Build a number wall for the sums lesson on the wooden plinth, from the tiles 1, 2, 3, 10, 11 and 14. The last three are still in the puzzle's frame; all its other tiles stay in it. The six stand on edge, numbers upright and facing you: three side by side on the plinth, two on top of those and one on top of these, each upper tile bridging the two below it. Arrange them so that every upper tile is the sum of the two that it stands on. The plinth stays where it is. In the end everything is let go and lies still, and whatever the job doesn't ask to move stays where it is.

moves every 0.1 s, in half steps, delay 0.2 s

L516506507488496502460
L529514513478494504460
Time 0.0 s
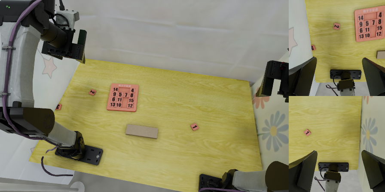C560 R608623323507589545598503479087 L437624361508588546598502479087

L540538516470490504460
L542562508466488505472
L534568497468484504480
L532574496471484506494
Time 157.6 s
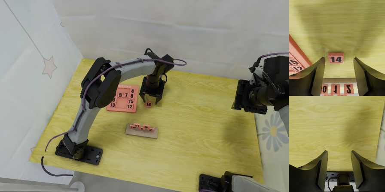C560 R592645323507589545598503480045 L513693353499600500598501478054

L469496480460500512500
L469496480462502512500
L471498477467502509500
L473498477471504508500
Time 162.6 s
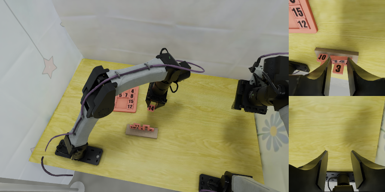C560 R592645323507589545598503480045 L513674335480597513595523481029

L503440475571488478490
L498446480572488473490
L497450484572488471490
L494454489571490469490
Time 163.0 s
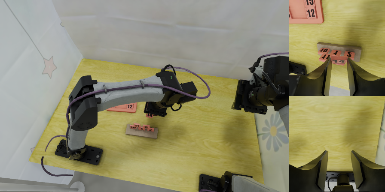C560 R592645323507589545598503480045 L510668325479589540595528488029

L495456493569492466490
L492460500568496464490
L492460502568498462490
L495460505567502460490
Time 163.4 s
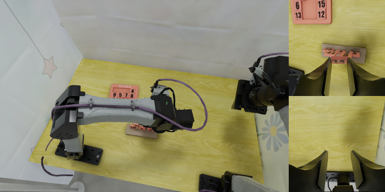C560 R592645323507589545598503480045 L506665319483575564596527495029

L499462506565506458490
L502466510563510457490
L504468509563512457490
L512476510551512459490
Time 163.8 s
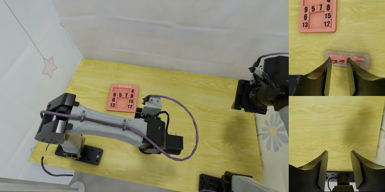C560 R592645323507589545598503480045 L501664316491555583598521497029

L518480509537512462490
L518486509528510468490
L520490506523510471490
L519492502521510473490
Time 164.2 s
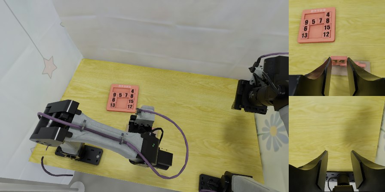C560 R592645323507589545598503480045 L500665316500536593599514494029

L518496500520510476490
L516496501516508478490
L516494501513508481490
L516494501509506484490
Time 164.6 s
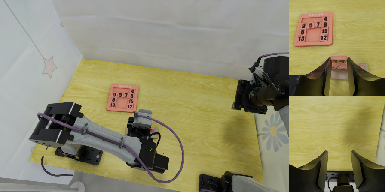C560 R592645323507589545598503480045 L500665316505530595599509492029

L516494501509506486490
L515492501507506486490
L515492501507506486490
L512494500506504489490
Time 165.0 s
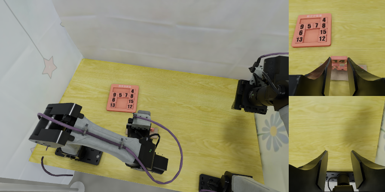C560 R592645323507589545598503480045 L501665316506528596599506492029

L508492500504502491490
L504492499503502493490
L500494500
L498496500
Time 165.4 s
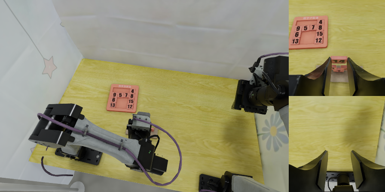C560 R592645323507589545598503480045 L502665316510524596599502490029

hold
hold
hold
hold
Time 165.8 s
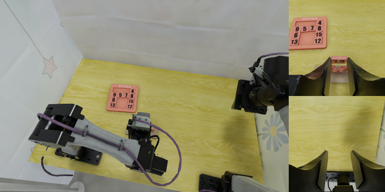C560 R592645323507589545598503480045 L502665316510524597599502489029

hold
hold
hold
L500506498498498502490
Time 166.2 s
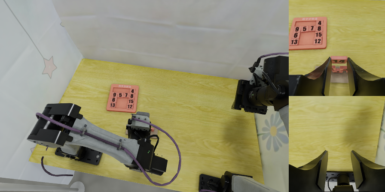C560 R592645323507589545598503480045 L502664316510524597599500489029

L498510498496498503490
L497516496
L497524496495498503490
L497530496495498503490
L499532494494498501490
L501528494494498501490
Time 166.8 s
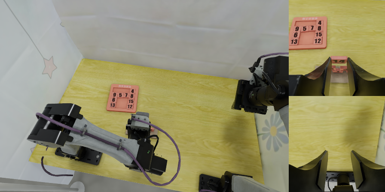C560 R592645323507589545598503480045 L502665316510524597599500489029

L501528494495498503490
L501530496495498503490
L499534496495498505490
L499536496495498505490
